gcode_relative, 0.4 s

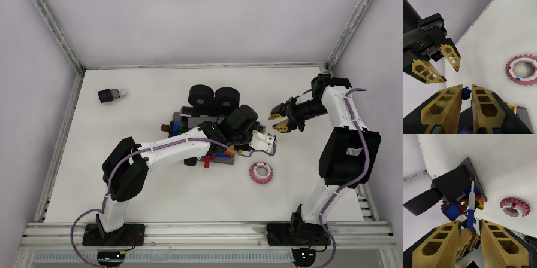R 335 -234 175, 6 75 -66, -55 -53 -64, 29. L 290 -188 176, 38 -70 -61, -68 23 -70, 15. Camera -159 -4 966, 49 2 -87, 0 -100 -2

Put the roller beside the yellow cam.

T1 G91 G1 X0.0 Y0.0 Z-0.4 A0.0 B0.0 C0.0 S29.5
T2 G91 G1 X-1.0 Y0.4 Z-1.0 A0.2 B0.1 C0.1 S0.0
